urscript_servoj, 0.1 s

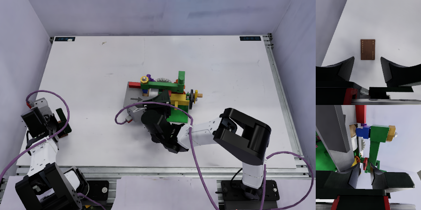R joints 64 108 52 36 58 -73, 329 -3 155, 97 9 -20, 20 1 98, 31. L joints 32 59 21 -7 5 5, 232 440 57, 64 29 -71, 42 -91 0, 81. Camera -155 3 955, 48 2 -88, 0 -100 -2
servoj([1.1216, 1.8801, 0.9054, 0.6319, 1.0058, -1.2818]) # right
rq_move(161) # right
servoj([0.5572, 1.0280, 0.3745, -0.1291, 0.0933, 0.0801]) # left
rq_move(7) # left

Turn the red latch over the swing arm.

servoj([1.1068, 1.8514, 0.9362, 0.5881, 0.9903, -1.1130]) # right
rq_move(163) # right
rq_move(5) # left
